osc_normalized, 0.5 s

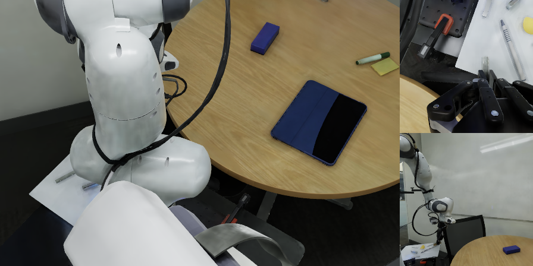R 218 206 80, -30 -12 -95, -33 95 -1, 11. Camera -333 -362 1120, 48 34 -81, 57 -82 0

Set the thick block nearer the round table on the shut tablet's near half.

[0.011, -0.008, 0.003, -0.001, 0.008, -0.007, 1.00]
